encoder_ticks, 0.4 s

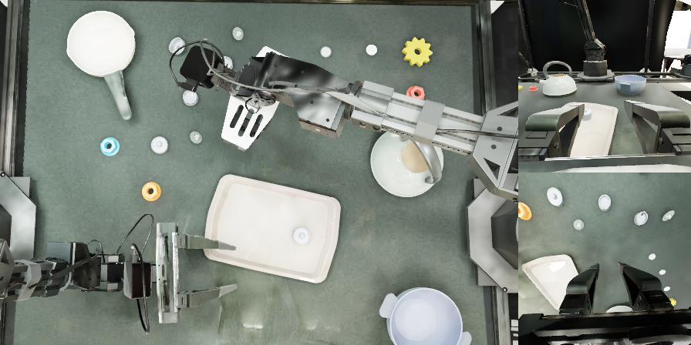R joints -21 30 -14 -2 66 4, 193 8 77, 6 12 -99, 91 -42 1, 34. L joints -16 28 57 -16 -88 2, -54 40 96, 1 -100 8, -100 -1 0, 51. Camera 7 17 856, 11 -3 -99, 0 -100 3
1804,2394,1883,2027,2796,2091,34,1861,2365,2699,1870,1042,2072,51

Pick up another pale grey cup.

1747,2487,1726,2047,2835,1967,42,1861,2365,2699,1870,1042,2072,51
